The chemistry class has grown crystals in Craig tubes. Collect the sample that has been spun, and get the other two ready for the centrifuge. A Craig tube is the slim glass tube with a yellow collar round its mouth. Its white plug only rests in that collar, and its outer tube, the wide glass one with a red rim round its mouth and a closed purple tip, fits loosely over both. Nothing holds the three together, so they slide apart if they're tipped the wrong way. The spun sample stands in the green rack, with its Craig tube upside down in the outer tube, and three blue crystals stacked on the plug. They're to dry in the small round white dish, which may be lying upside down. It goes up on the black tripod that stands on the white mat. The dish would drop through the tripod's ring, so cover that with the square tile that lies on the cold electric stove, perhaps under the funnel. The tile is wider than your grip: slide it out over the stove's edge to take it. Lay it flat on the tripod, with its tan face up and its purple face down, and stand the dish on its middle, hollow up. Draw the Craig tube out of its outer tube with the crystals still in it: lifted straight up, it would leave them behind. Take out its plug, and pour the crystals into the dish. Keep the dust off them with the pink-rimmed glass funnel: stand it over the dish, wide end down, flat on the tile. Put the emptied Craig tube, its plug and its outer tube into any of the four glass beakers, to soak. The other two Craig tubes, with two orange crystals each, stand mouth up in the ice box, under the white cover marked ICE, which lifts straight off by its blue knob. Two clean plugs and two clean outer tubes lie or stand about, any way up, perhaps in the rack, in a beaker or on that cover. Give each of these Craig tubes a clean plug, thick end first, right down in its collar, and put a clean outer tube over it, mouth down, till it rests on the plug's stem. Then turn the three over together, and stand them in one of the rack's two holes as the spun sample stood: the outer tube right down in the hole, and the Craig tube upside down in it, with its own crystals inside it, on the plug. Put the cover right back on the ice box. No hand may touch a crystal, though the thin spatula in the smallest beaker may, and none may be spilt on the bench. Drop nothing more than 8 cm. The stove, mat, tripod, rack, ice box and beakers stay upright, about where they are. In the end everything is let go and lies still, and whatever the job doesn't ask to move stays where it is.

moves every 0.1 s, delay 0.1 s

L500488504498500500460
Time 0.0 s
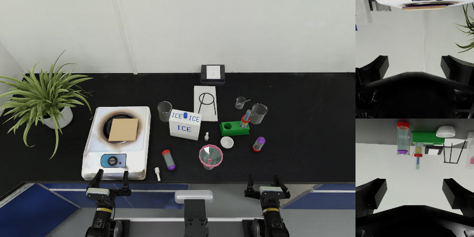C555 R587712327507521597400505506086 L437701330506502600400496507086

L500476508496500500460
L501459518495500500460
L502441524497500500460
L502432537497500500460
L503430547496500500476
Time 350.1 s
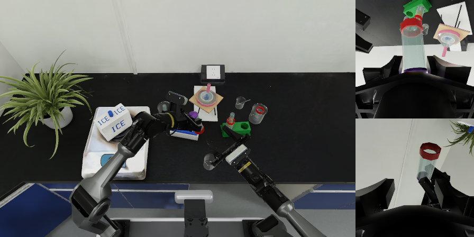C555 R535665350440488579421526445062 L516660363563560550426527561039

R495500498501497502500 L515476503505500487490
R495500498501497502500 L515475503505500487490
R495500498501497502500 L515476504505500487490
R495500498501497502500 L515476504505500487490
R495500498501497502500 L515475503505500487490
R495500498501497502500 L515475503505500487490
R496501499500498502500 L515476504505500487490
R497503500 L515476503505500487490
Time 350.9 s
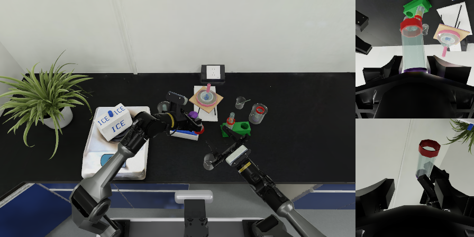C555 R535664349439486578422527444062 L516660363563560550426527561039

R498504501 L515475504505500487490
R498504501 L515475504505500487490
R499503501 L515475504505500487490
R499503502 L515475503505500487490
R499503502 L515475503505500487490
R499503502 L514477504505500488490
R499503502 L513477504505500489490
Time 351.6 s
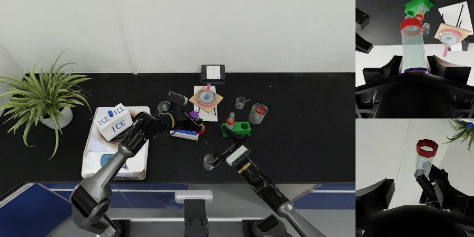C555 R534664349439485578422526444062 L517660363564559550426528561039

R499503502 L512478504505500489490
R499503502 L512478504505500489490
R499503502 L512478504505500489490
R499503502 L512478505505500489490
R499503502 L512478505505500489490
R499503501 L510480505505499491490
L508482505505499492490
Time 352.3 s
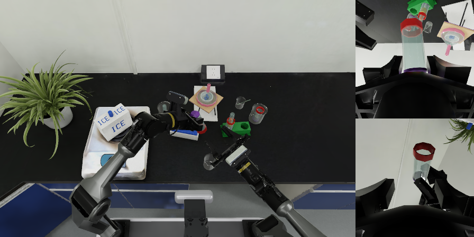C555 R534665349439486578422526443062 L518659362566557550427531561039

L508482505505499492490
L507482506505499493490
L507483506505499493490
L507483505505499493490
L507484505505499493490
L507484505504499493490
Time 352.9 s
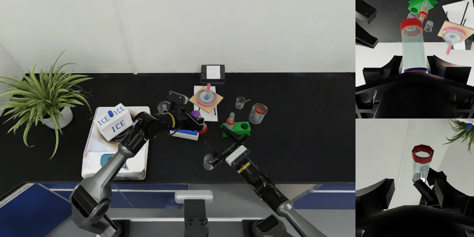C555 R534665349439486578422525443062 L519658362566557550427531561039

L507484506505499493490
L507484506505499493490
L507484506505499493490
L507484506505499493490
L507484506505499493490
L507484506505499493490
L507484506505499493490
L506486505504500494490
L505489503503500495490
L503493501501500497490
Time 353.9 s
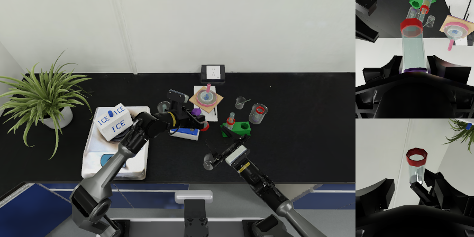C555 R534665349439486578422525443062 L520656363568553552428532562039

L502495501
L501495501
L501496501
L501496501
L501497501
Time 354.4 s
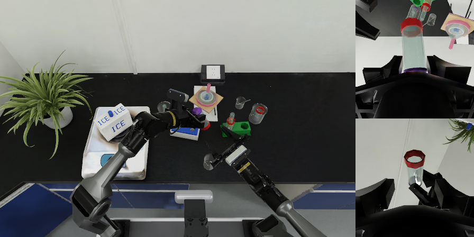C555 R534665349439486578422525443062 L520655364568552552428532562039

L501497500
L501497500
L501497500
L501497500
L501497500
L501497500
R488496514501500499500 L501497500
R476493528 L500498500
R473487533
R476484530503500501500
R482482523504500501500
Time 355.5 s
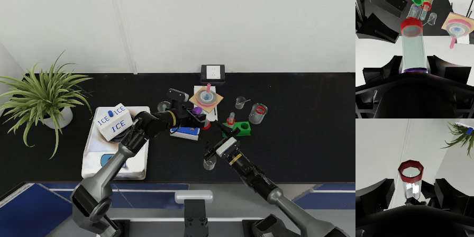C555 R527666358438489578423526442062 L520655364569551552429532562039

R485482517504500502500
R491484508504500502500
R497485502504500502500
R500485498504499502500
R501485497503499502500
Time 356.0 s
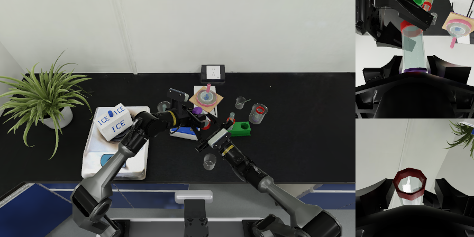C555 R522665364438489578423527443062 L520654364569551552429533562039

R501485497503499502500
R502486498503500502500
R502487498503500501500
R502487497503500501500
R502487497503500501500
R502487497503500501500
R502487497503500501500
R501487497503500501500
R502487497503500501500
R502487497503500501500
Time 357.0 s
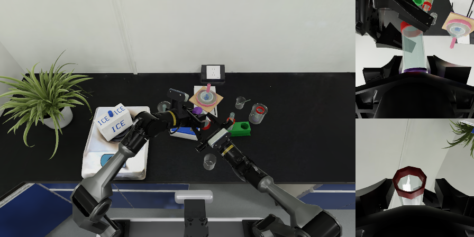C555 R522665364438488578423527443062 L520655364569551552429533562039

R502487497503500501500
R502487497503500501500
R501487497503499501500
R502487497503500501500
R502487497503500501500
R502487498503500502500
R502487497503500501500
R502487497503500501500
R502487497503499501500
R502487497503500501500
R502487497503500501500
R502483497504500502500
R502480497504500502500
R502480497504500502500
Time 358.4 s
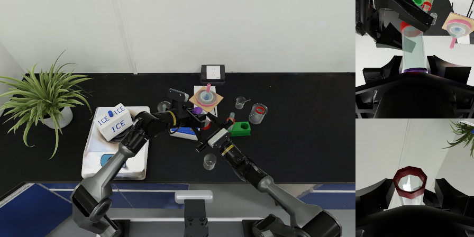C555 R522664364438488578422527443062 L520655364569551552429533562039

R502482497504500502500
R502485497503500502500
R502486497503500501500
R502486497503500501500
R502486497503500501500
R502487497503500501500
R502487497503500501500
R502489497
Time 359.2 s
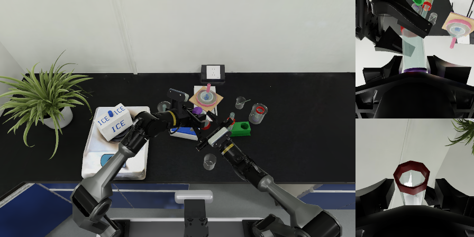C555 R522662365438487578422527443062 L520655364569551552429533562038

R502490497
R502490497
R502490497
R502490497
R502491497
R502493497
R501496498
R501499500
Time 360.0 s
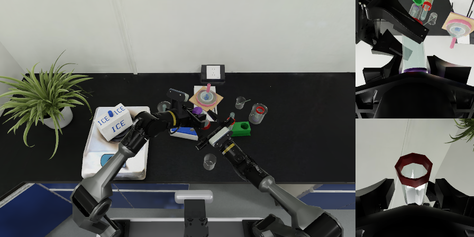C555 R522660364439484577422527444062 L520655364569551552429533562038

hold
hold
R500507502498500499500
R499514503496500499500
R499513503496500499500
R499512502497500499500
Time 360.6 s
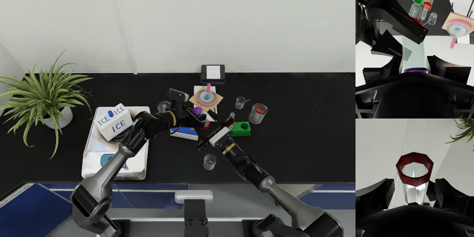C555 R523660364439485578422528444062 L520655364569551552429533562038

R499512502497500499500
R499512502497500499500
R499512502497500499500
R499512502497500499500
R499512502497500499500
R498512502497500499500
R499512502497500499500
R499510502
R499508501
R499508502
R499508502
R499508501
R499507501
R499507501
R499507501
R499507501
R499507501
R499506501
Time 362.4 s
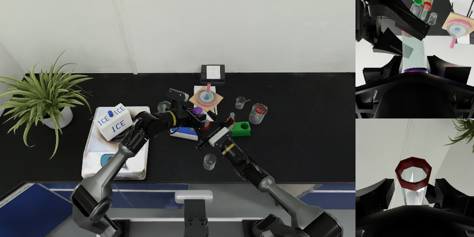C555 R522662364439486578422528443062 L520655364569551552429533562038

R499504501
hold
hold
hold
hold
R500500499500500500460
